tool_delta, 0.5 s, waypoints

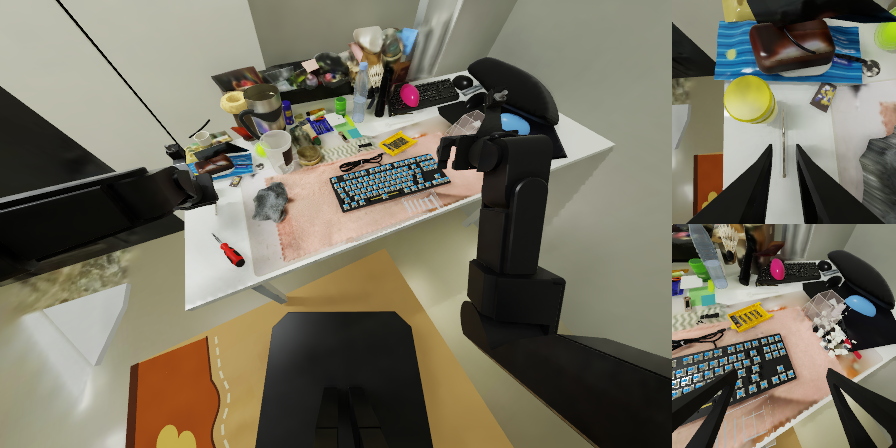R 303 301 384, 10 56 82, 99 -13 -3, 99. L -347 405 321, -17 84 51, 95 0 32, 26. Base. Camera 447, 0 86 50, 100 0 0

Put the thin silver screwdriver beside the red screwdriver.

R500500500500500500500 L501499502500500500501 B500500500
